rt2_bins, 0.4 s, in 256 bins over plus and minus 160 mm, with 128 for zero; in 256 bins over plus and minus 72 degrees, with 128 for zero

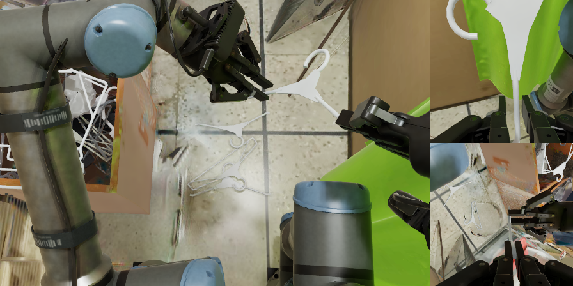R 259 -157 743, 47 48 -74, 22 75 62, 5. L 363 -56 610, -21 -75 -62, -96 29 -3, 19. Camera 74 0 1211, 30 3 -95, 5 -100 -2

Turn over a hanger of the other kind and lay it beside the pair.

0 128 127 127 147 158 91 255 119 150 137 123 98 104 201
